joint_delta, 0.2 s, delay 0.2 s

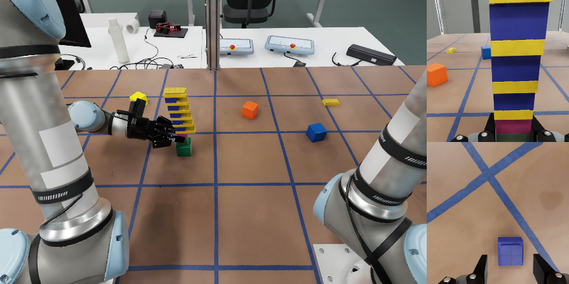R joints 36 -85 131 -138 -89 70, 351 -626 48, 0 0 -100, -83 56 0, 50. L joints -73 -115 -126 -74 22 139, 459 110 80, 1 -96 -26, -100 -1 -1, 32. Camera -138 6 668, 69 0 -72, -1 -100 -1

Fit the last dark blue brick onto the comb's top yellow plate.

R502543517442498504496 L500500500500500500468
